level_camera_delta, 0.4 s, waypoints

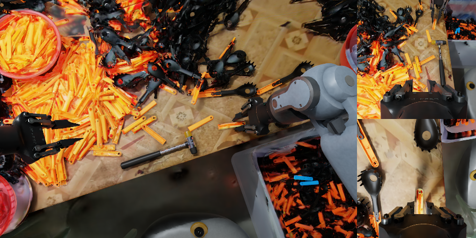R 156 724 109, -34 94 -5, 14 0 -99, 22. L -217 564 67, 54 82 19, 33 0 -94, 29. Camera 736, 0 99 17, 100 0 0

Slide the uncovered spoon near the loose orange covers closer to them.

R500461527501501494501 L500500500500500500501
